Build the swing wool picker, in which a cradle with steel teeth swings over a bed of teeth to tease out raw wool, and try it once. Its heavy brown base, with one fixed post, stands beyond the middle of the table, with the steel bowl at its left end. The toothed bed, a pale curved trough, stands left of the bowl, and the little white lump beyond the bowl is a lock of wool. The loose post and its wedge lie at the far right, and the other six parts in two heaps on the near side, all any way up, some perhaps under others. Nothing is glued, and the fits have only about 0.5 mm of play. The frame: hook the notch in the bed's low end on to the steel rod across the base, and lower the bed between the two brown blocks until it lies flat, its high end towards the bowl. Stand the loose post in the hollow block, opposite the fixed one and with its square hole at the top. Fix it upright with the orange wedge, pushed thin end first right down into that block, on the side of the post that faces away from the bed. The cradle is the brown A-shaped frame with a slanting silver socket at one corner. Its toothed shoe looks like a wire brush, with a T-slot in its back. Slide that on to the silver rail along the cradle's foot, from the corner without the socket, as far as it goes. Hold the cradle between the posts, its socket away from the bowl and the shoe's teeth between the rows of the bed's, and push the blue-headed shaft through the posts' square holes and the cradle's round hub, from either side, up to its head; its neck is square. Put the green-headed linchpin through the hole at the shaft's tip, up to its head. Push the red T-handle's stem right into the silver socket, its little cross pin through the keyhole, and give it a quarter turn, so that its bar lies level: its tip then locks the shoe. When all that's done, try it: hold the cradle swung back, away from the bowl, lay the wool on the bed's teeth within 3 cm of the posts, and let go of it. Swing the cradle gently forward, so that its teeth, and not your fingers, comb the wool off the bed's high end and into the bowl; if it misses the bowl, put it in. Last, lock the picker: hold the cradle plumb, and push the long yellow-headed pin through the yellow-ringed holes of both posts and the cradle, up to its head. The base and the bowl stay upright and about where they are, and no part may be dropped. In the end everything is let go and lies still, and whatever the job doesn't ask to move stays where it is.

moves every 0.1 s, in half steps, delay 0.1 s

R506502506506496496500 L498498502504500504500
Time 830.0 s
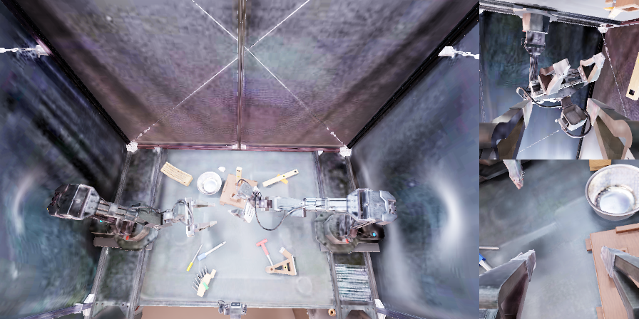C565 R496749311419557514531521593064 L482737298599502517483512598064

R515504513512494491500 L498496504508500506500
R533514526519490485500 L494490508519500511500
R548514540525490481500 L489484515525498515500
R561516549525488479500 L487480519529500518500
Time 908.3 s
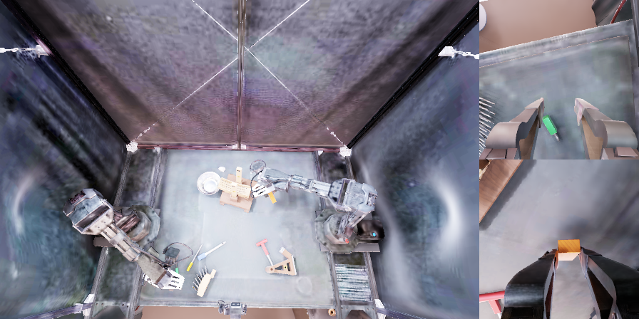C565 R540764326516599503589484542019 L431775231491598482404497528035

R452480462533520514490 L495490476472524501500
R452482466533520514490 L499490482478516501500
R450484471535518514490 L501492486484510499500
R449482475535518514490 L504494492490504499500
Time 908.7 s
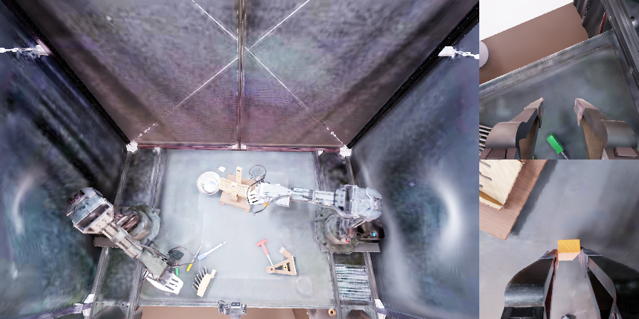C565 R532760319509597523596485523019 L429774227487595470409500542035

R449480479535518514490 L506494498
R449484481535520514490 L510494499
R447486485535520512490 L510494501
R447488491537520512490 L508496502
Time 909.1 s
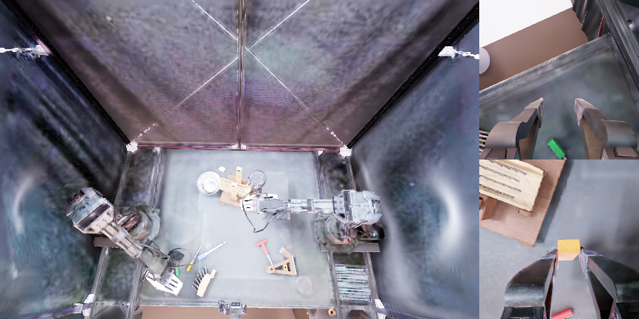C565 R525756316505592539599492508019 L429774227486594469409500542035

R448490495537520512490 L508494500
R448492499537520512490 L506496502
R446490503537520512490 L506496500
R444492511537520512490 L504498500
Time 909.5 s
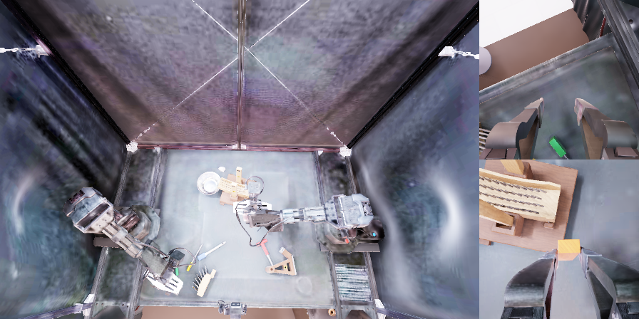C565 R517754316504582557600500492019 L429774227487594469409501541035

R443492515537520514490
R439494521537520514490
R443496523533518512490
R455498516524512507490
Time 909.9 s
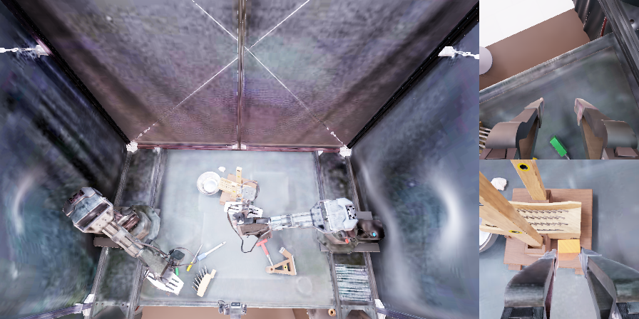C565 R508752320507568573597513479019 L430774227487594468409501541035

R463500516520510505490
R467504516518510505490
R471506516516508505490
R475506511514506505490
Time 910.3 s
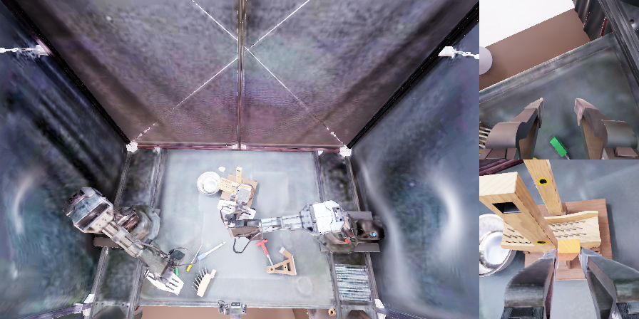C565 R504752322509563577595518474019 L430774227487594468409501541035

R480510509510504503490
R484514509508502502490
R486516507506502502490
R486518505506500502490
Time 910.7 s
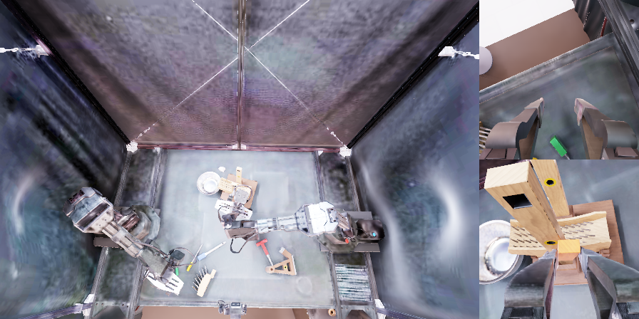C565 R502753324510560580594521473019 L430774227487594468409501541035

R488516505
R490510507
R494506504
R494506504
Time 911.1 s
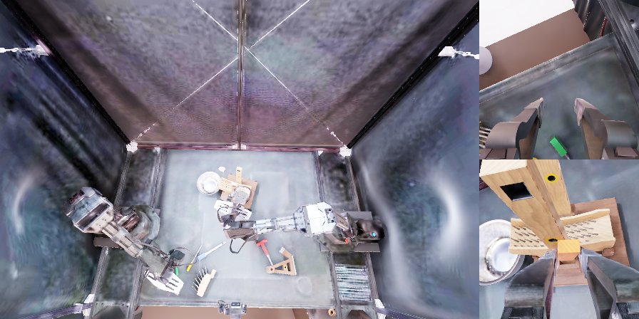C565 R501754324509559580594522473019 L430774227487594468409501541035

R494504502
R494508502
R496502504
R496500502
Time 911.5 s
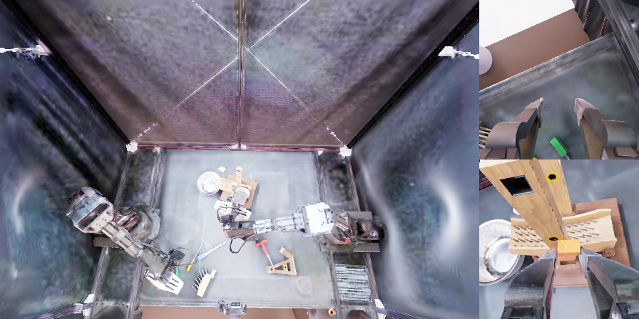C565 R501755324510558581594521474019 L430774227487594468409501541035

hold
hold
hold
hold
R502504498512504497490
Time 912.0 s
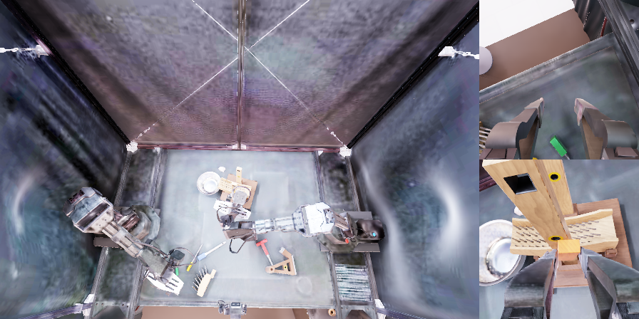C565 R500755324509558581594521474019 L430774227487594468409501541035

R500506496522508495490
R502506496518506493490
R504502500510502495490
hold
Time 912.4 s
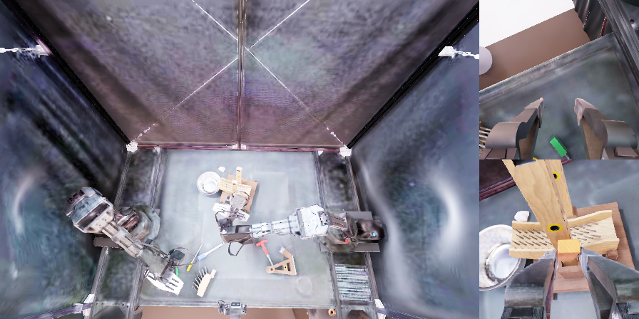C565 R500756324513550585594522473019 L430774227487594468409501541035

hold
hold
R504500504504500496490
R509500510506502492490
R509502510504502494490
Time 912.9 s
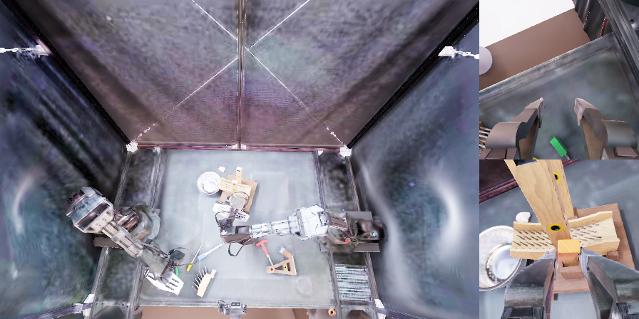C565 R500756324513549586594522474019 L430774227487594468409501541035

R507500510
R507500510
R507500512
R507500510
R507500510
R507500510
R507500510
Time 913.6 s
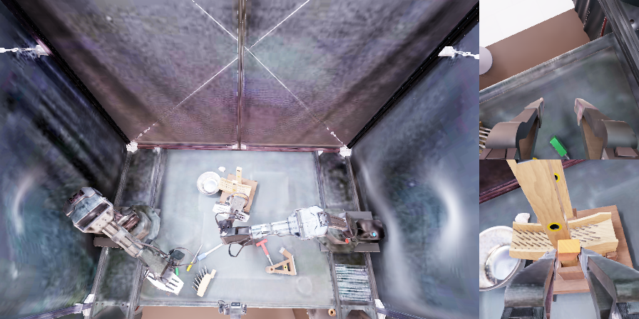C565 R500756323513548587594521474019 L430774227487594468409501541035

R507500510
R504500508
R505500514502504498490
R507500518504504498490
R505500518
R505500518
R505502516
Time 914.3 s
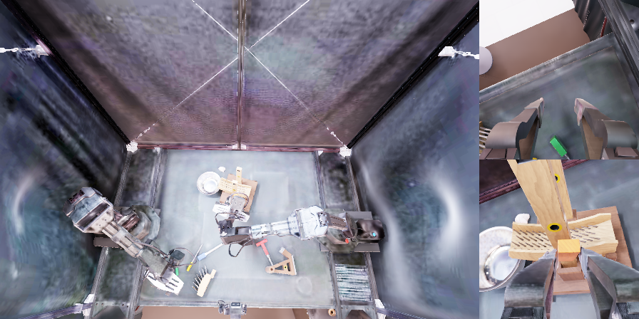C565 R500756324513548587594521474019 L430774227487594468409501541035

R505500514
R507502516
R505500516
R505500516
R505502516
R505500518
R505502516
R505502516
R505508518
R505516522502506500490
R505520522500506500490
R507526520500506498490
R507524520
R507520520
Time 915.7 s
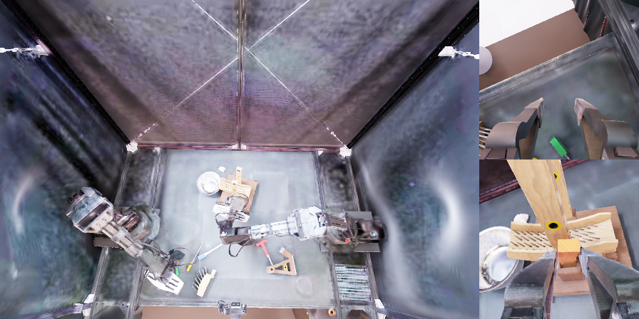C565 R500757324514547587594520474019 L430774227487594468409501541035

R507514520
R511512517
R513514513
R517514515
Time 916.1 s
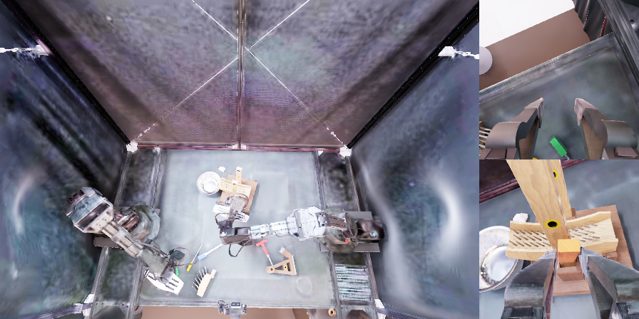C565 R501758324514547587594521474019 L430774227487594468409501541035

R511514517498504492490
R505512520495504484490
R501512520493504476490
R499516522491508474490
